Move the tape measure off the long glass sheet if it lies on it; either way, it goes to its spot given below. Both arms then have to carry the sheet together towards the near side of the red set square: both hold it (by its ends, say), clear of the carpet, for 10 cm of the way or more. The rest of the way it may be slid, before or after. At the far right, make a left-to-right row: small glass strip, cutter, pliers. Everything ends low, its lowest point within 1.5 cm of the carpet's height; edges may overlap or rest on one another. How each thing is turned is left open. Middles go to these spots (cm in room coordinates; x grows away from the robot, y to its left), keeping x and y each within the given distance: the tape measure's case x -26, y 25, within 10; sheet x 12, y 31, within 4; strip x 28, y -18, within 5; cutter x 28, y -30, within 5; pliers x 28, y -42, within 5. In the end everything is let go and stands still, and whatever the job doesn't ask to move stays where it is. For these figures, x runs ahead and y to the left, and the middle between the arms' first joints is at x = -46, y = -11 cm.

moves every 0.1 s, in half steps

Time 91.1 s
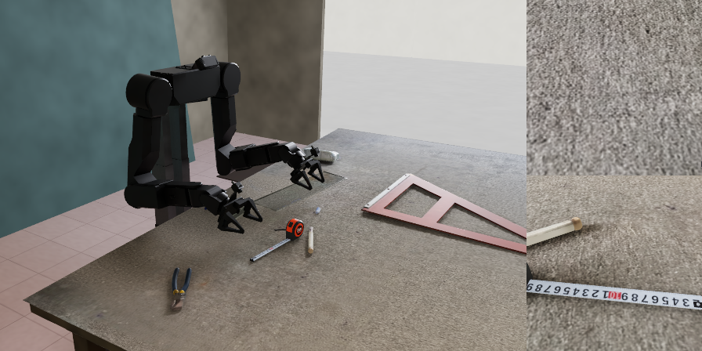C520 R492685632578536449445500417100e385682689 L552688728563565457445498416099e467682798

L499486498500506500500
R503500508 L501468497502514499500
R503500508 L504440495503524498500
R503498505 L513408494504530492500
R503498505 L512390471504536488494
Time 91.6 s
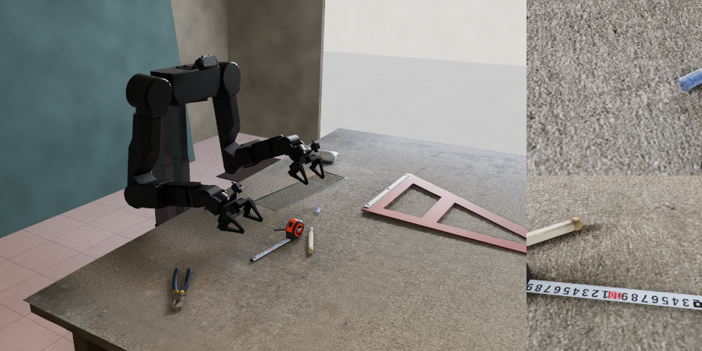C520 R492685632578536449445500417100e385682689 L550680725551569448430497428098e475680801

R503498505 L501394447502542489494
L490426420502546492494
L486454411504546492500
L480486405508546497495e590466473
L485504405510544501500e591460471
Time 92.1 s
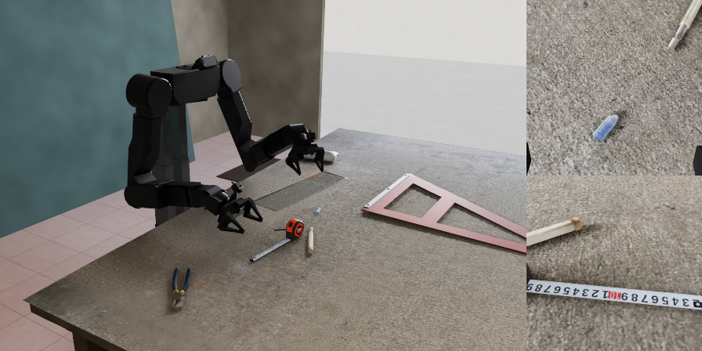C520 R492685632578536449445500417100e385682689 L544667705530567432409499460090e494675796

L491508410512544497495
L490506406509544499500
L486506403510544501495
L486506403510542501500e580442432
L481502395508544502494e577434420
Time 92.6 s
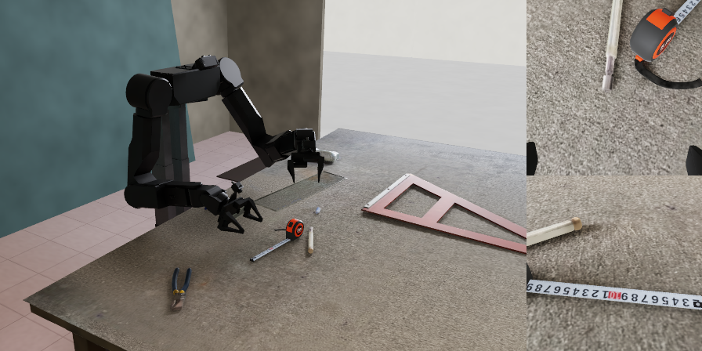C520 R492685632578536449445500417100e385682689 L537667679499571430400503505081e514663781

L484506400512544499500
L486512403509540503495
L484518407509538503500
L490528423511532502500
L493532432508530502500
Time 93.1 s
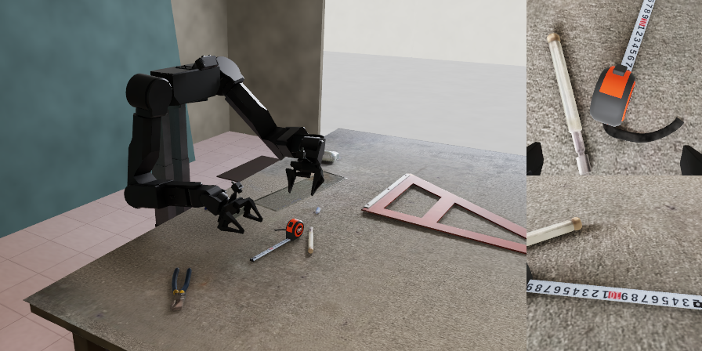C520 R492685632578536449445500417100e385682689 L530669657474574438409502541076e525648760

L498536451508524502500
L504538463511516502500
L507532474509512499500
L507524481507510500500
L504512488504506499500
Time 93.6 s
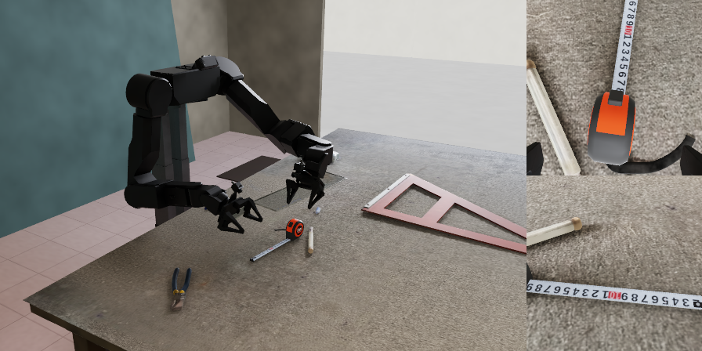C520 R492685632578536449445500417100e385682689 L528676649464575445416500555076e527638747

L507508493
L504502495
L502498496e504484492
L504496495e504484492
L507494500
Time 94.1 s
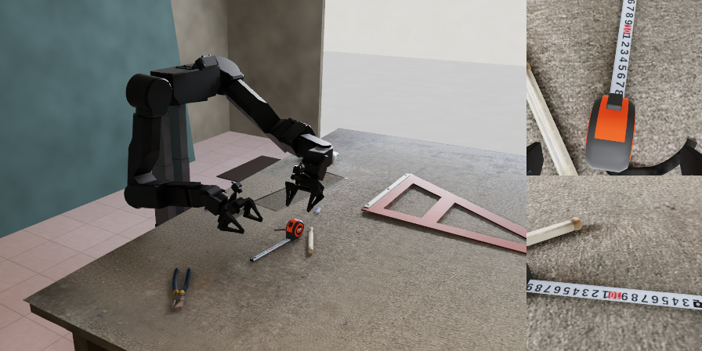C520 R492685632578536449445500417100e385682689 L528677648463576446417499555076e527636745

L513494501
L512494499
L510494501
L507496500
hold
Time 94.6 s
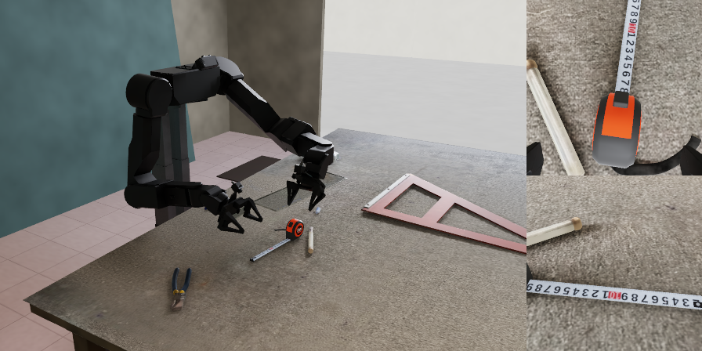C520 R492685632578536449445500417100e385682689 L529677648464576446416500555076e528635745

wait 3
L494512494
L488524489500502500500
L476542482
L466550474
L470536479
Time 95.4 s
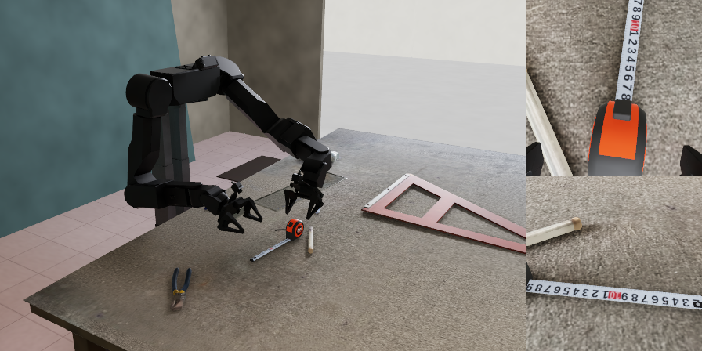C520 R492685632578536449445500417100e385682689 L527684645464576446417500555076e526634742

L481532489
L492534496
L492534496
L488528493
L487518492
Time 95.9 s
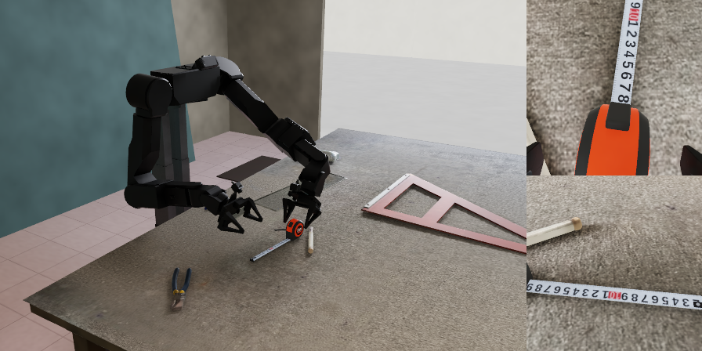C520 R492685632578536449445500417100e385682689 L526691644464576446417500555076e524633738

L489514495
L491516497
L493518497e497486485
L492518496e495484482
L493516497
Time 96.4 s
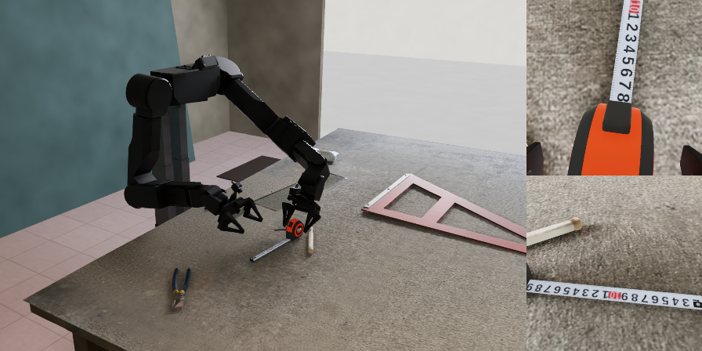C520 R492685632578536449445500417100e385682689 L525694644464576446417500555076e524631736

L493510497
L491506497
L491502497
L491500497
L489500495
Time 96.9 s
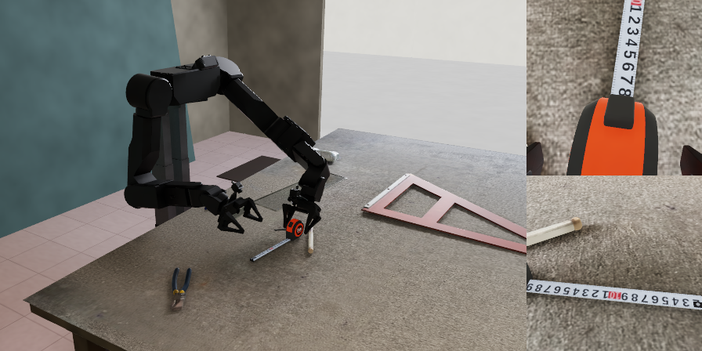C520 R492685632578536449445500417100e385682689 L526696644464577446416500555076e524631735

L489498495
L489500495
L492500496
L493500497
hold
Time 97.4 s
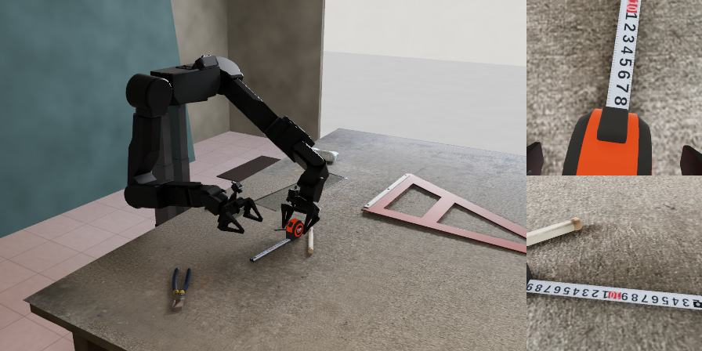C520 R492685632578536449445500417100e385682689 L524695643464576446417500556076e523631735

hold
hold
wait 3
L501502502500500500460
L501502502500500500460
L501502502501500502460
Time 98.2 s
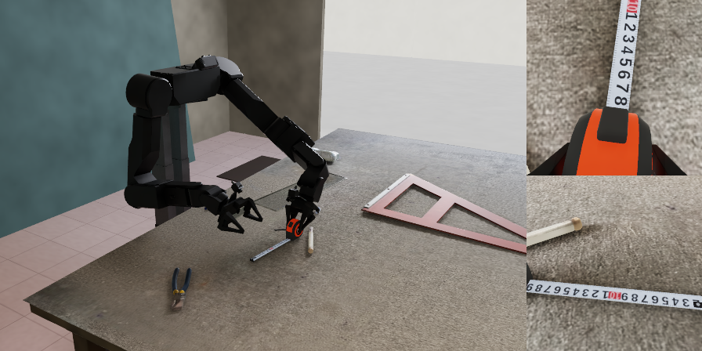C520 R492685632578536449445500417100e385682689 L524695643464576446417500556038e523631735

L501502502500500500460
L503500501502500499467
L501500502502500499467
L500500500500500500467
L501488502
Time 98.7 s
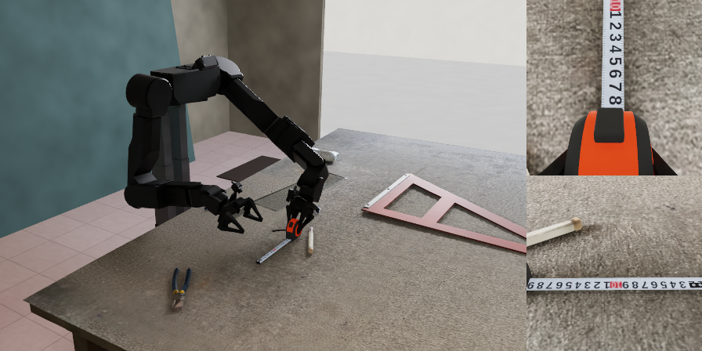C520 R492685632578536449445500417100e385682689 L524695643464577447417499556034e524631735

L501476502
L499450498
L501426494494500502490
L498446494493502500490
L494476494492502503490
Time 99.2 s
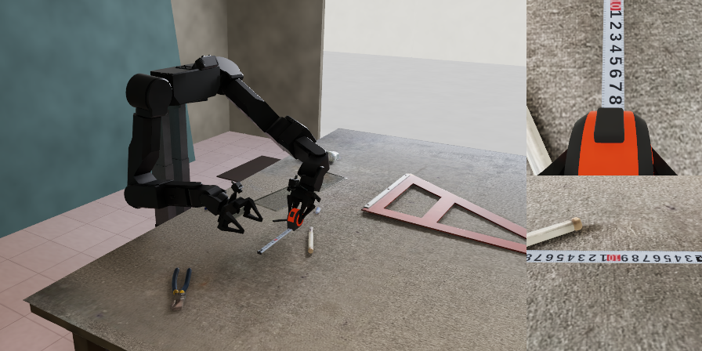C520 R492685632578536449445500417100e385682689 L525686643465578448417500556034e525631738

L494494499
L497496499
L497498499
L497498499
hold
hold
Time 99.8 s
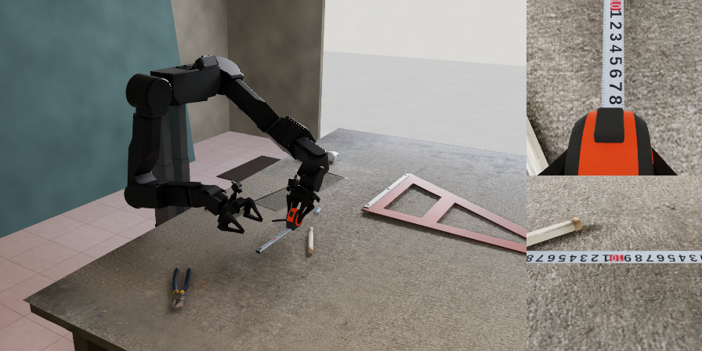C520 R492685632578536449445500417100e385682689 L524686643464577447417499556034e525632738

hold
hold
hold
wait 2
L508494516
L517490532500502500490
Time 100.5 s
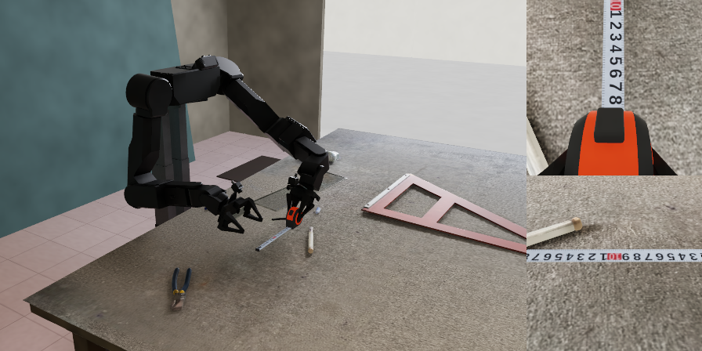C520 R492685632578536449445500417100e385682689 L525685645463576447418499557034e526633741

L534488559499504498490
L544484577501504497490
L550480597499506498490
L550478608499508498490
L549486617499508498490
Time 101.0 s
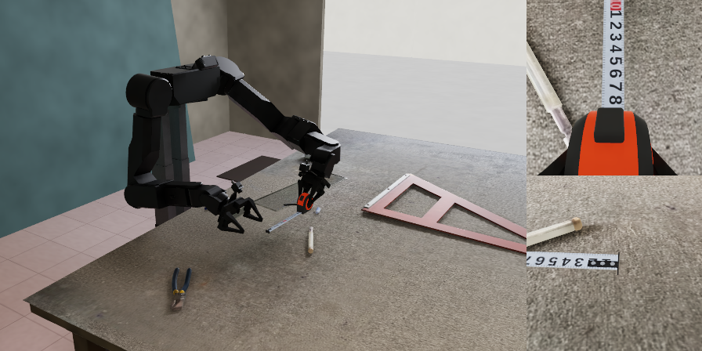C520 R492685632578536449445500417100e385682689 L534681665460576450421499561034e533636758

L544492620499508498490
L533500622501506497490
L525502625501506497490
L506500628499508498490
L495500626501508497490e505484616
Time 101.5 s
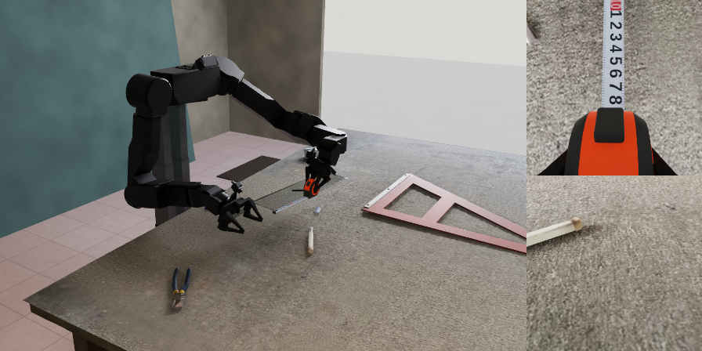C520 R492685632578536449445500417100e385682689 L542680699457576451425499566034e536636787

L478500625501510497490e498478619
L467502628503512498490
L457506627503512501490
L456508625502512499490
L464500623499510498490
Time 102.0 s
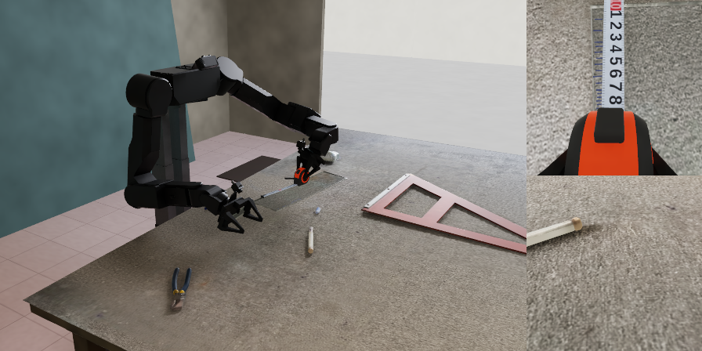C520 R492685632578536449445500417100e385682689 L534680731452576455431499572034e532633816

L469498624501508497490e461476603
L475500603502506499490e466474585
L479496588502506499490
L483498557
L484502544499502498490
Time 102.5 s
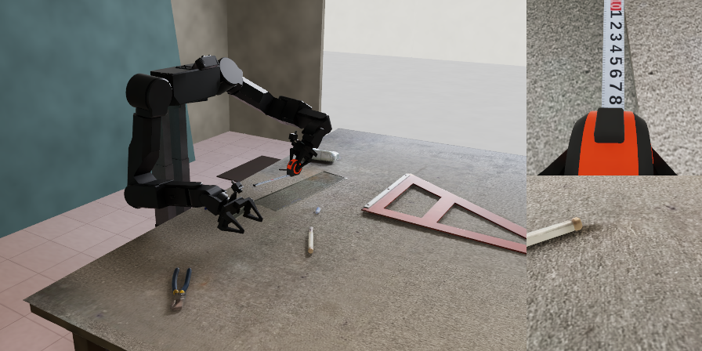C520 R492685632578536449445500417100e385682689 L529680752450576457434499575034e524630833

L489506545501504497490e486474536
L493500548
L492504549
L487512542501504502490
L490512543e489472527
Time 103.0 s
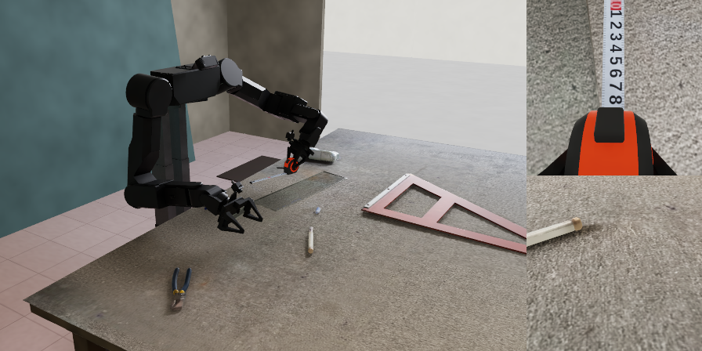C520 R492685632578536449445500417100e385682689 L526682763449575458436499577034e519626841

L496510544502502499490
L489518553503504501490
L484524552502506503490e498446523
L487526557504506502490e503438519
L494528567507506500490
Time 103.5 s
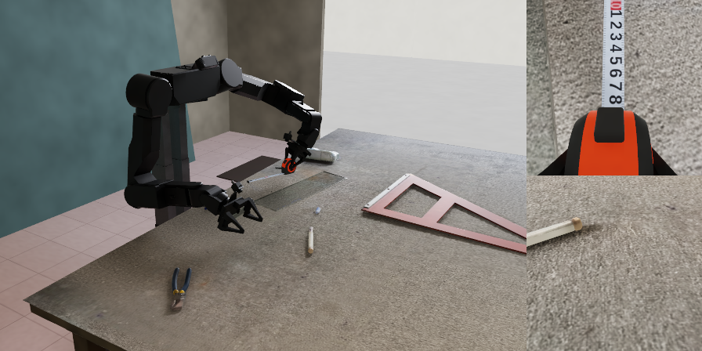C520 R492685632578536449445500417100e385682689 L525686776448575460439500579034e518615848

L504526557
L498532559504504499490
L493538558507502503490
L496534551507500503490
L503532541506498501490
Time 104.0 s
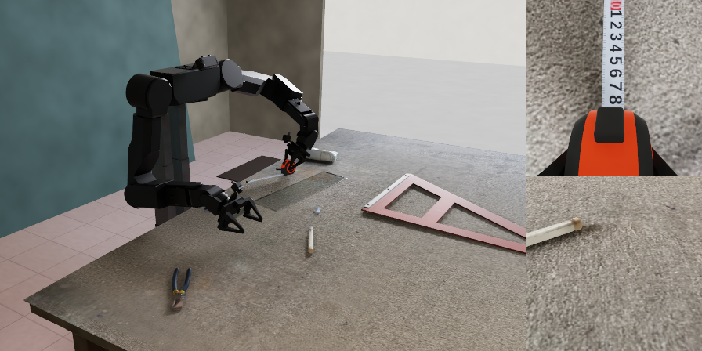C520 R492685632578536449445500417100e385682689 L524691785447575461443502582034e517609850

L504528536506494501490
L505524526507496500490
L506520523507496500490
L508516516
L506514516
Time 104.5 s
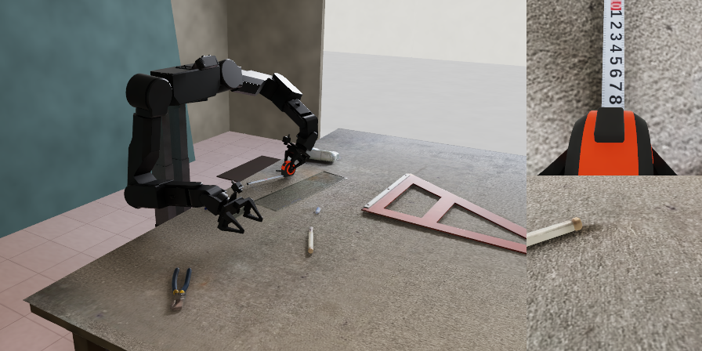C520 R492685632578536449445500417100e385682689 L524693787447576461442502581034e517609851

L504514514
L504514514
L504512514
L503512512
L503510508
L501506504
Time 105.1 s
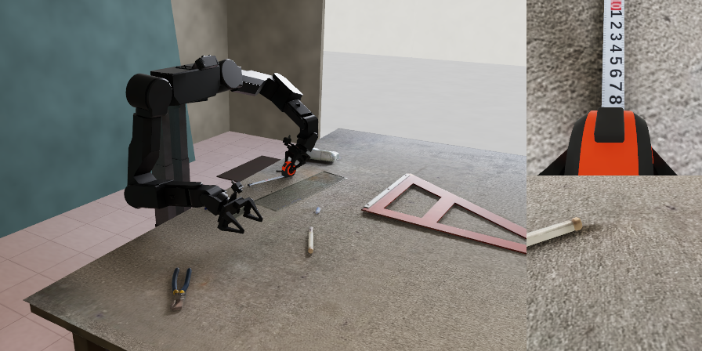C520 R492685632578536449445500417100e385682689 L525694789448576462441500581034e517609851

L499504503
hold
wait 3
L500500500500500500522
L500500500500500500522
L500500500500500500520
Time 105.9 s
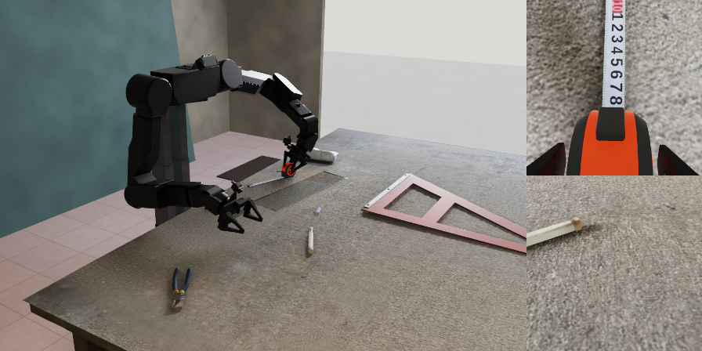C520 R492685632578536449445500417100e385682689 L525695789448576462441500580052e517609851

hold
hold
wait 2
R499498503 L500482500
R501496504 L500462500
R501490509503498501500 L502428499
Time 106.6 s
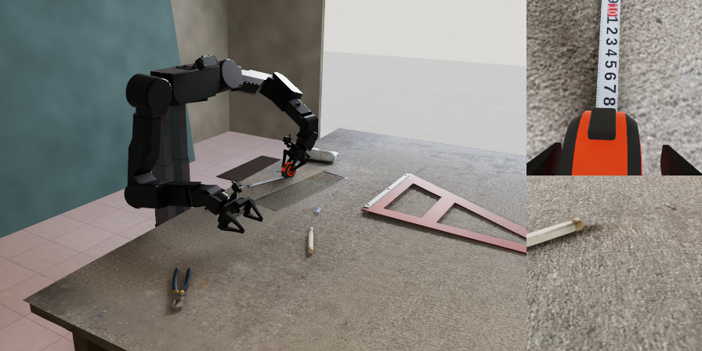C520 R492685632578537449445500416100e386682689 L524692791447576462440497580054e516606851

R502486511504498499500 L506400494
R502480513504498499492 L523384487496502493500
R504480517506498498492 L538378482493500493500
R504476521506496498492 L544414480491486494500
R503478522506496498500 L544454483492472496500
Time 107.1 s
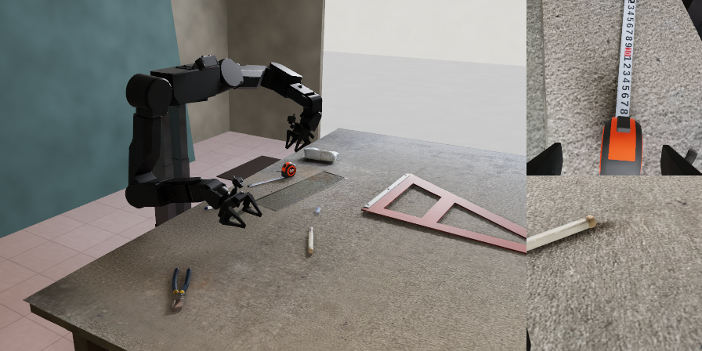C520 R493682636578540452447504416088e386682690 L529670788449574456434499575054e514596855

R504478524506496498493 L545488496497466499508
R505480526509496499500 L552502509500462500508
R506482530508496497493 L550506510500460500508
R504484528506498498500 L550506510501460502500
R504492531507498500493 L550508510499458503506
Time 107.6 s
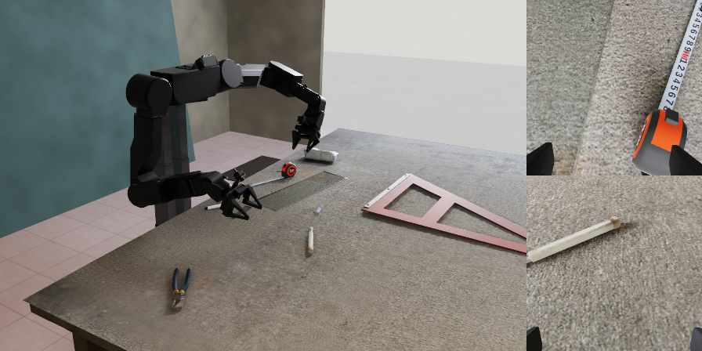C520 R494678641580542457449509415077e388683692 L538671787463573442415499553064e513595856

R501494531507496500495 L553508508498456501505
R499498532508496502493 L550512514502454503507
R498500533508498502500 L548514514501454504505
R500500536509496499493 L545518513501456504507
R499502534510496501495e491498504 L542518513502456506505
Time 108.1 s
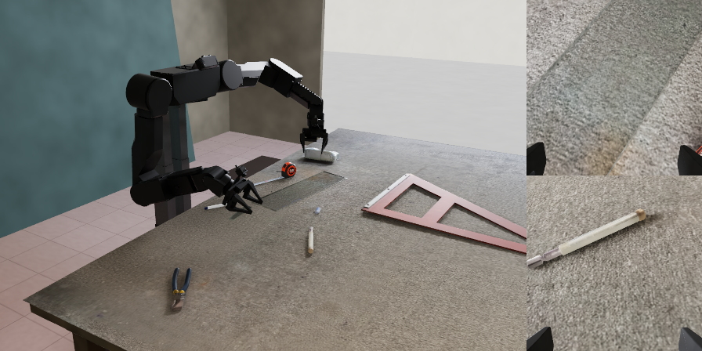C520 R495677649581545461451514414065e389683696 L551673786489569429401498514073e513593856

R497504531508496502492e489498498 L544518512501458504507
R498502533506494501495 L541518511501458504505
R496504529507496503493 L540522509499456506507
R496504529508498504500 L534524508501458504505
R501502533508498502493 L526528502499460506505
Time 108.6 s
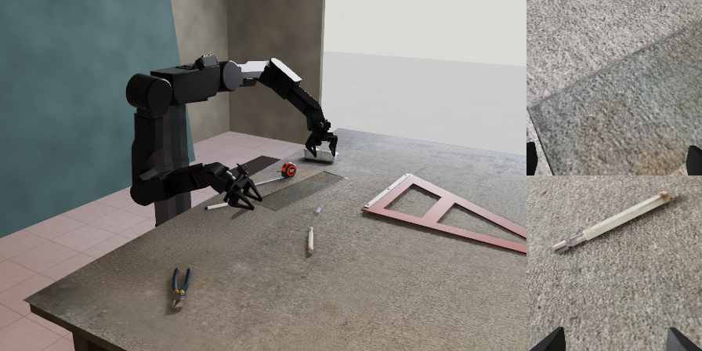C520 R496677656581549468453520414051e389683697 L567679789521569430406495467083e513593856

R499502534509496499495e492498498 L517530493497462507500
R495506532508496502492e487498492 L509536484494462509500
R495504532505494504495 L502540477491462508500
R492504520503498505494 L492544474491468508500
R494506521504498502500 L488538474493474507500
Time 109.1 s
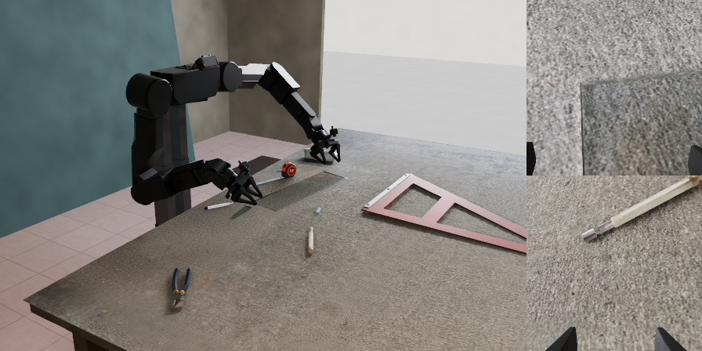C520 R497676663582551473455526414040e389683698 L574686791542568441423493437084e513598855

R495506518504498502500e489498491 L492528477493478507500
R496506519506498501500e491498487 L487522477494484506500
R496502515 L487516477493488504500
R491504501 L484512477493494504500
R489506498 L484506477495498503500
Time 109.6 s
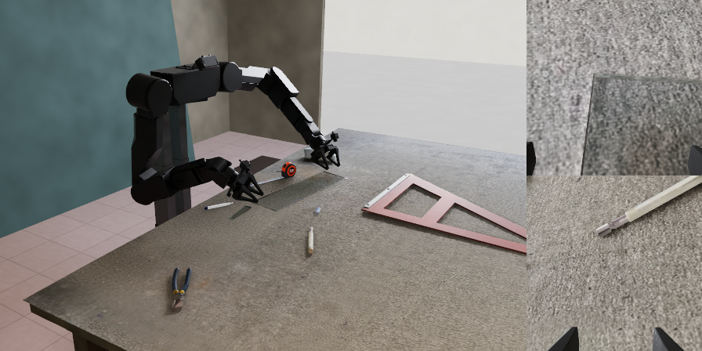C520 R498676667582551475457529415038e389683698 L575691791551568448435491424084e513603855

R491508497 L486502478
R491508497 L486500478494504502500
R489510495 L487500480495504503500
R489508495 L489502483
R491508497 L490500485
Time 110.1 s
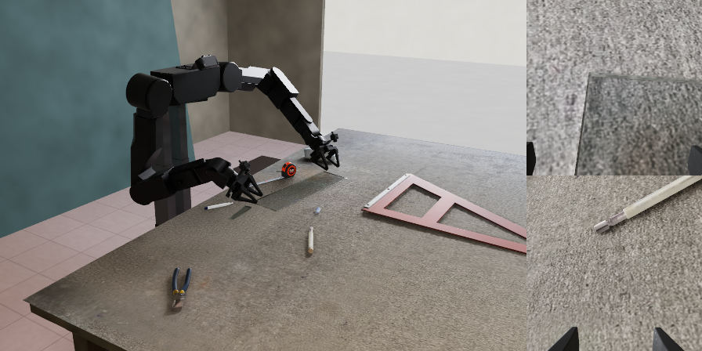C520 R497677667582552475456528415038e389683698 L575692790550568447435490425084e513603855

R496502498 L493498486
Re498500489 L493498490
L497498495
hold
hold
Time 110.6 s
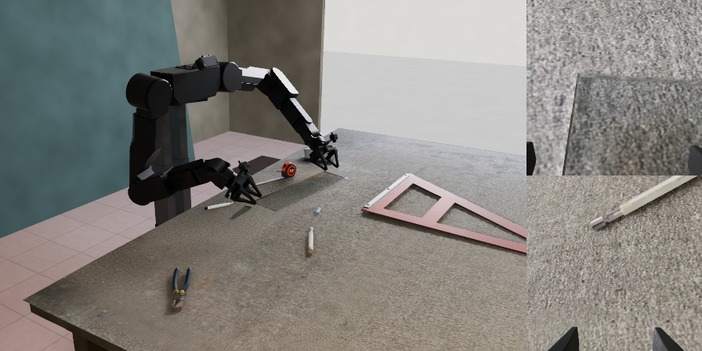C520 R496678667581552475456527414038e388683696 L573692788549568446434488425084e513604855

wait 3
R508496509503498498500e504500492
R523492535512494492500e508500476
R540488564519488485500e515498454
R548490590523482484500e522496432
R539510606527480494500e528492423
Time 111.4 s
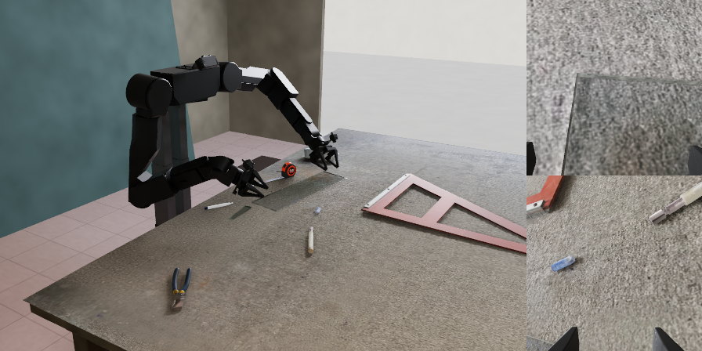C520 R503676682588547490466548419038e390683688 L573692788549568446434488425084e513604855

R522538615528480506500e528490423
R500560608524482515500e526486427
R483576593517484522500e522486435
R474574565507488524500e518486447
R480554535501492516500e513490465
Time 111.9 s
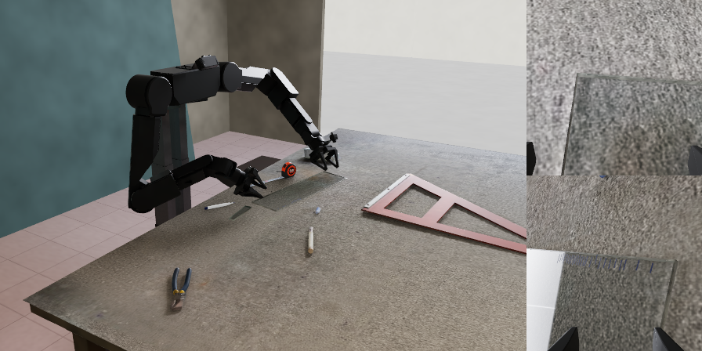C520 R501687706582556511468560427038e395680674 L573692788549568446434488425084e513604855

R494528509497496507500e507494481
R500518493496500505500
R504514488
R505512489
R505512489
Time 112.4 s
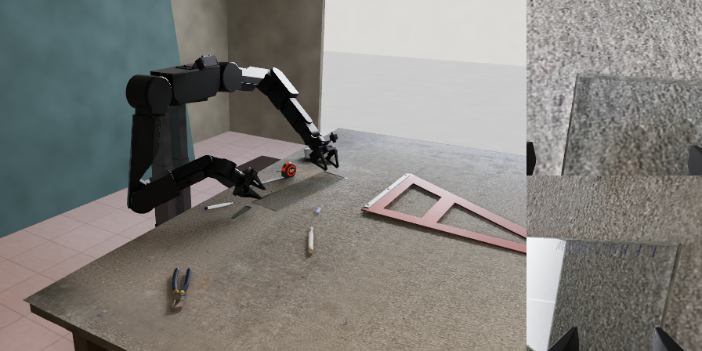C520 R500689707581557512468560427038e396680673 L573692788549568446434488425084e513604855

R505512489
R503510493
R501506494
R499504496
hold
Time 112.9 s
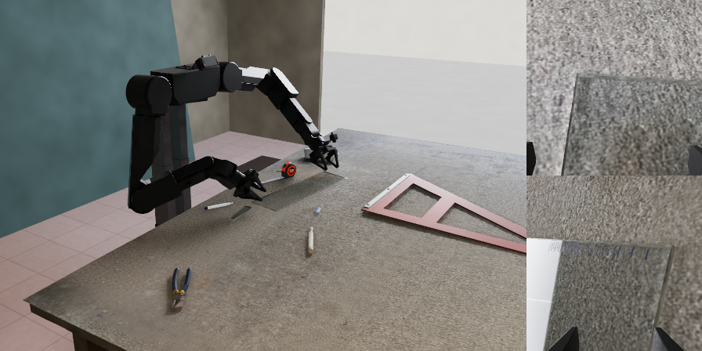C520 R500690706581558511467559426038e396680672 L573692788549568446434488425084e513604855

hold
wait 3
R504512502 L499516496
R506524506 L498528494
R503526505 L500528493
R500526507 L507528503
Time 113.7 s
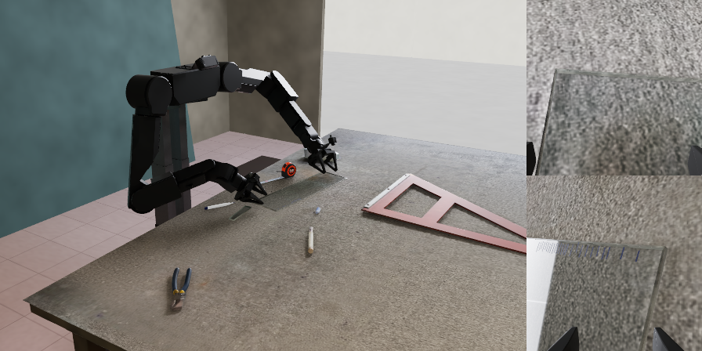C520 R501693706581558510468557425038e396679672 L572695785548568444434486426084e513607854

R498522508 L512524514
R496524508 L513526513
R494522506 L510524508
R493524504 L510522508
R492520506505502504500 L511516509
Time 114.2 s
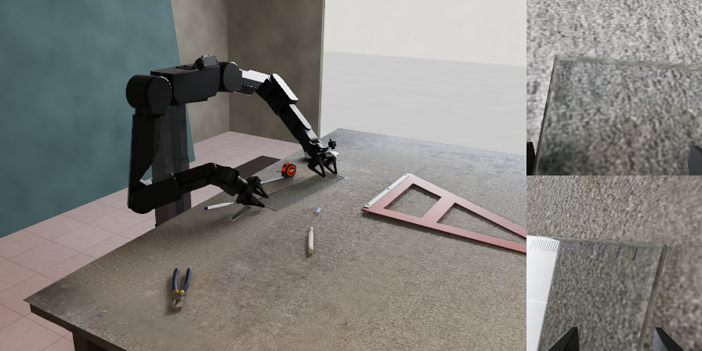C520 R502697706581558510469557424038e396679672 L572699786548568445434486426084e513610853

R489520505505504504500 L509516511
R489520505 L505518511
R488518508 L505518511
R490514507 L504518509
R490514507 L504518509
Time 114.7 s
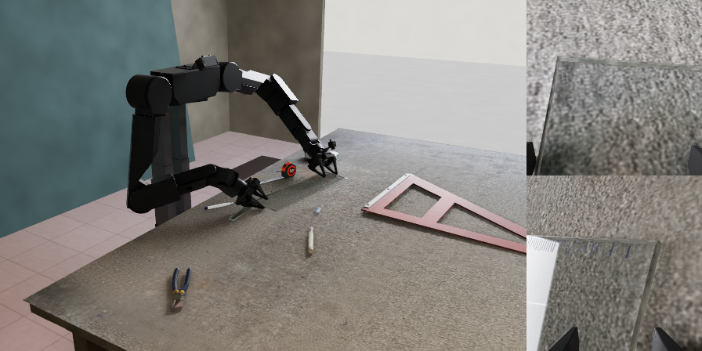C520 R502698706582557510469558424038e395680673 L572699786549567444434487426084e513611853

R490514507 L504516509
R490514507 L504516509
R490514507 L504516509
R492512506 L504516509
R493512507 L504516509
R492508506 L498510501
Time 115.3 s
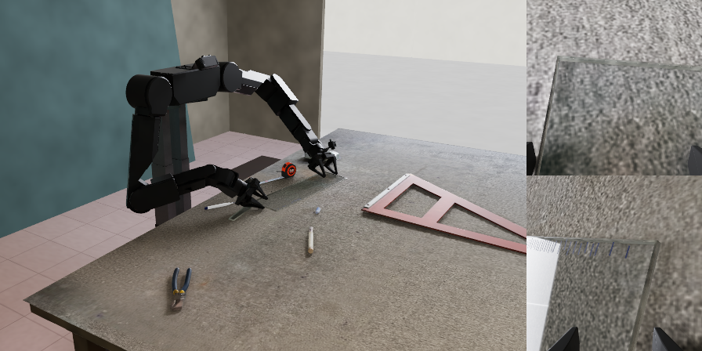C520 R502698706582557510469558425038e394680673 L572699786549567444434487426084e513611853

R492502506 L493504493
R492502506 L488502486
R493502507 L484504484
R494502506 L483504482
R494502506 L479506480
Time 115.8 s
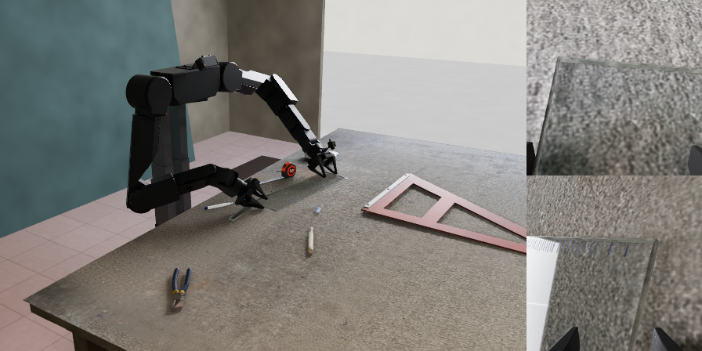C520 R502698706581557510468558426038e394680673 L572699785551568447436489424085e513611853

R497498514501496502500 L469506468495506503500
R499494520503496501500 L461506459492508506500
R499492517 L465508466493508504500
R500490522503496498500 L465508466493508507500
R502488525503494498500 L460508462493510507500
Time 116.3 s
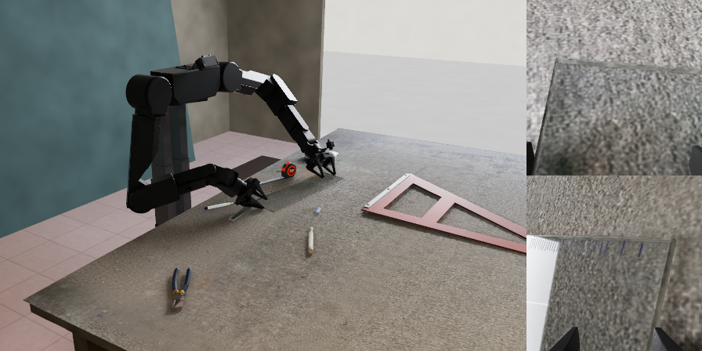C520 R502698706581558510467558426038e394680673 L570698783550567446435488425086e513611853

R503486527505494497500 L457506457490510507500
R502484528505494497500 L453506452491512508500
R503484529505494497500 L451506451491512508500
R504482531505494497500 L447506446489512509500
R503482534505492497500 L442504442488514511500
R504480536506492494500 L439504437488514511500
R504480536506492494500 L440504439487514509500
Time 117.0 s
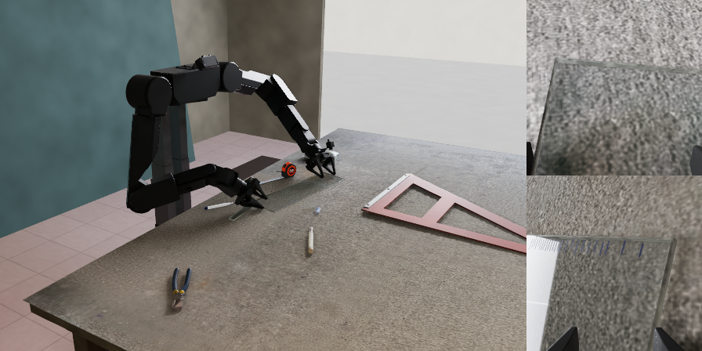C520 R502698706581558510467558426039e394680673 L570698783550567446435488425087e513611853

R504480536507492496500 L440504439487516509500
R504480536507492496500 L440504439488516511500
R504480536506492494500 L441504441488514511500
R504480536506492494500 L443504440488514511500
R504480536505492497500 L442504438487514509500
R504482536505492497500 L443504440487514509500
R504480536506492494500 L440504439488514511500
